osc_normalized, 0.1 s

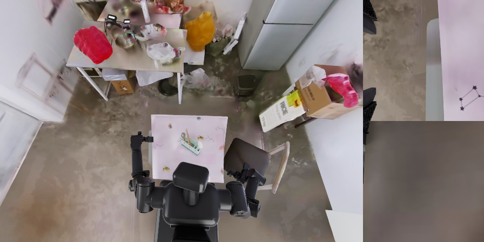R 163 -420 366, 0 16 -99, -54 -83 -14, 82. L 453 465 528, 24 20 -95, -96 -6 -26, 82. Camera 30 36 1889, 43 3 -90, 4 -100 -1

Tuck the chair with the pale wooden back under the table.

[-0.052, 0.010, 0.084, -0.004, -0.007, 0.007, -1.00, 0.000, 0.000, 0.000, 0.000, 0.000, 0.000, -1.00]
